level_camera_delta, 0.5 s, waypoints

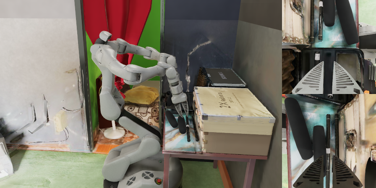R 303 732 1583, 32 95 4, 94 -32 -13, 26. L 303 738 1860, 20 97 -12, -97 22 12, 27. Base. Camera 840, 0 34 94, 100 0 0

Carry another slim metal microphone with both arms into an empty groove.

R482507367503500500502 L523504390509498493501 B500500499
